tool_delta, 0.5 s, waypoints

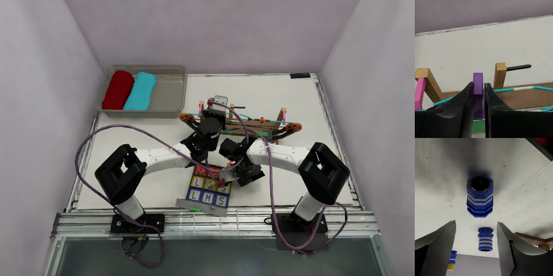R 178 897 367, 17 98 7, -40 0 92, 45. L 33 722 549, 23 5 97, 97 0 -23, 10. Camera 944, -2 86 51, 100 2 0

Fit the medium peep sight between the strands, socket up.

R538503521500502502501 L500500500501500500490
